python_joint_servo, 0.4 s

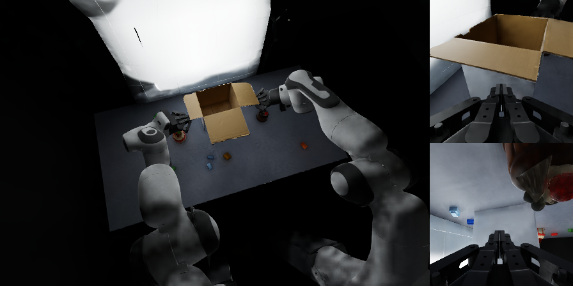R joints -7 60 3 -68 67 120 17, 801 -162 87, 28 80 -54, -94 34 1, 1. L joints 6 56 0 -74 -79 117 78, 796 147 122, 32 -85 -42, -93 -36 0, 1. Camera 356 166 1009, 30 -9 -95, -29 -96 0
right.servo_j([-0.129, 1.040, 0.051, -1.193, 1.178, 2.098, 0.303])
right.gripper.move(0.001)
left.servo_j([0.103, 0.973, 0.005, -1.288, -1.376, 2.034, 1.369])
left.gripper.move(0.001)

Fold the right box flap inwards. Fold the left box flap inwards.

right.servo_j([-0.130, 0.961, 0.044, -1.235, 1.166, 2.078, 0.337])
right.gripper.move(0.000)
left.servo_j([0.104, 0.942, 0.009, -1.302, -1.368, 2.025, 1.354])
left.gripper.move(0.000)
